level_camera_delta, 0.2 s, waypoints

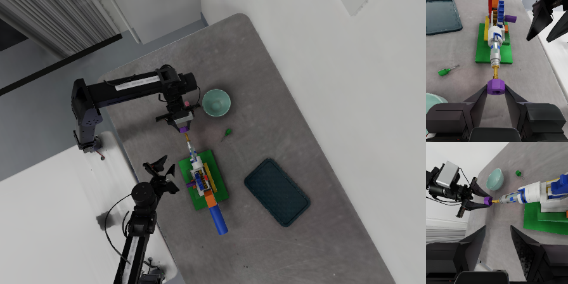R -166 794 11, 25 58 78, 40 67 -62, 50. L -118 833 147, 15 76 -63, -93 -10 -34, 33. Camera 936, 0 99 11, 100 0 0

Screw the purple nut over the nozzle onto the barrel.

R500500500500500501501 L503504493499500500467
